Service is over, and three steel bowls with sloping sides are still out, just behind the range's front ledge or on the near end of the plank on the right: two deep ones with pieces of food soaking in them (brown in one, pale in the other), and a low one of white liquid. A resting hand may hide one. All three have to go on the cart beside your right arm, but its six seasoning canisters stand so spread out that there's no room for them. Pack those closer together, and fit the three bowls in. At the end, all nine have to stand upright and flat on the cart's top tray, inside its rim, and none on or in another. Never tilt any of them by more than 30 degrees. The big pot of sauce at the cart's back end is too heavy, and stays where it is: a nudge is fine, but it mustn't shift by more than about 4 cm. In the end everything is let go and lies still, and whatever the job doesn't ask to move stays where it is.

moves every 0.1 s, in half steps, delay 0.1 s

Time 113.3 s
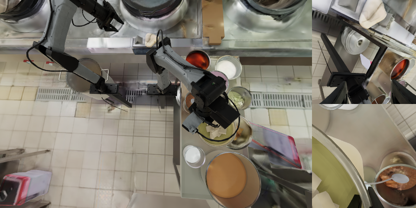C578 R539650261513597478430525567007 L444635382549586512575451544047

R466584483491512509494
R471558489491508507494
R477520488488506505494
R481498488486506505494
R483486488486504503494
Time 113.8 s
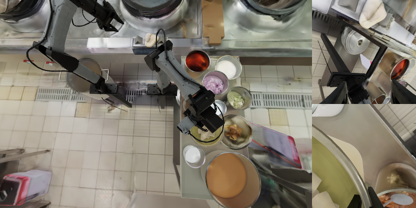C578 R536668260509598480433521571007 L444635382549586512575451544047

R484484486486504503494
R484486486486504505494
R484488486486504505494
R485490488488504505494
R487492491492504505494
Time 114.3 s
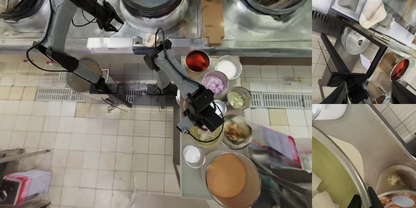C578 R536667259509597476433523571007 L444635382549586512575451544047

R491498495
R498500496
hold
hold
hold
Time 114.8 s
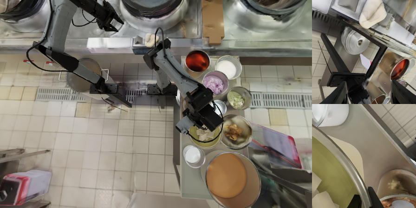C578 R534666258507596473434524571007 L444635382549586512575451544047

hold
R502520504502498500494
R501538506502496500494
R499560512
R498570516502494500494
R499564514502494500494
R499558512502494500494
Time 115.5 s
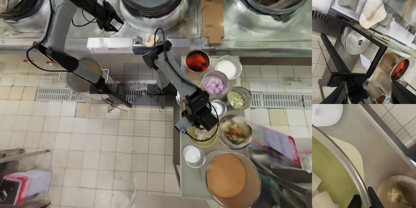C578 R534676258507596473434524571007 L444635382549586512575451544047

R501548508
R503542508
R503536508
R503532508
R503528506
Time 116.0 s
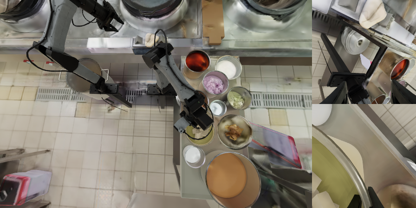C578 R534686259507596473434524571007 L444635382549586512575451544047

R503526506
R503522506
R503522506504494500494
R503516506504494500494
R505512506504494500494
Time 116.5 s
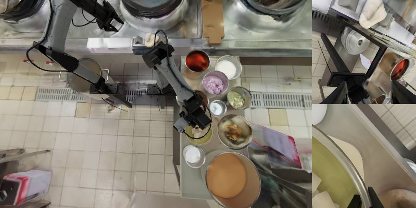C578 R533690259507596473434525571007 L444635382549586512575451544047

R505510508504494500494
R505510508504494500494
R505508508504494500494
R505508506
R505506506
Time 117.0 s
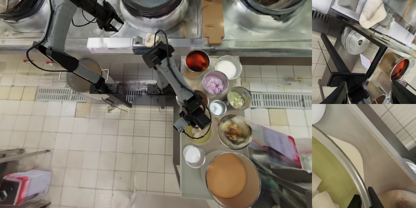C578 R534691259507596473433525570007 L444635382549586512575451544047

R504506504
R502504504
hold
hold
hold
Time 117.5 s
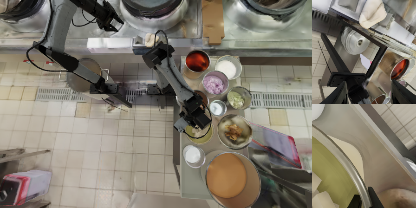C578 R534691260508596474432525569007 L444635382549586512575451544047

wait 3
R498508500502502502494
R498518500504502504494
R498516500502502504522
R498508500502502502522
R498502500500502502515
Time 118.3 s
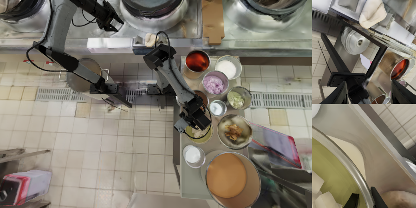C578 R534693259508597475432523569020 L444635382549586512575451544047

R494504505
R494504505
R494504505
R493490507
R493476511
R493444515
R499410510
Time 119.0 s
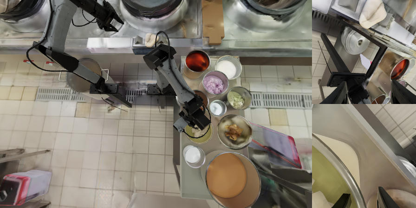C578 R533693262505598479432519571028 L444635382549586512575451544047

R504394504489500493500
R504396504487500491500
R504416502489500493522
R504430498491500495522
R504454496494500499511
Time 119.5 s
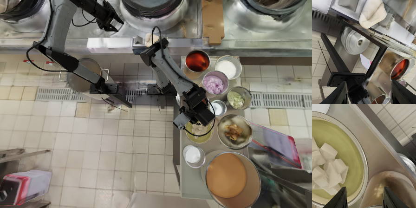C578 R532676264507597476432522570044 L444635382549586512575451544047

R504472496
R502482496
R502486498
R502486498
R502486498
